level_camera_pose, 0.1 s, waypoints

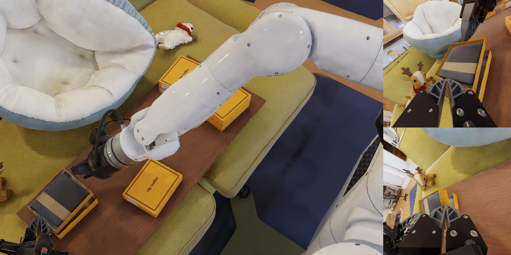R -280 877 429, -72 70 0, 58 60 55, 0. L -368 894 319, -20 35 91, 82 57 -4, 0. Camera 974, 0 83 55, 100 0 0
R430719357428570500558560555000 L408723330480535591582557496000

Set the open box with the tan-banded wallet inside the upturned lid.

R429721354428569499558561555000 L407725329481535592582557495000
